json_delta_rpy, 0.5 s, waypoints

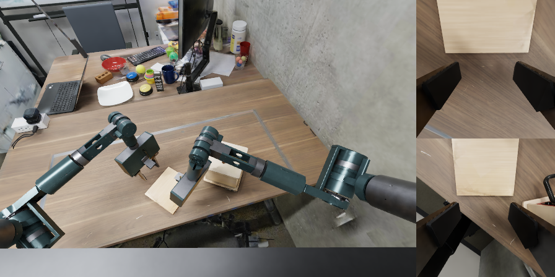R 393 72 110, 11 18 -98, 84 -55 -1, 64. L 499 236 66, -10 -15 -98, -83 55 0, 67. Base. Camera 106 -1 791, 61 0 -79, 0 -100 0

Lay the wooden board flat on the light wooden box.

{"right": {"position": {"x": 0.3, "y": -3.2, "z": -22.4}, "rotation": {"roll": -0.6, "pitch": 0.1, "yaw": -0.2}}, "left": {"position": {"x": -1.3, "y": -1.5, "z": -6.5}, "rotation": {"roll": 0.0, "pitch": -0.2, "yaw": 0.2}, "grip": 0.84}}
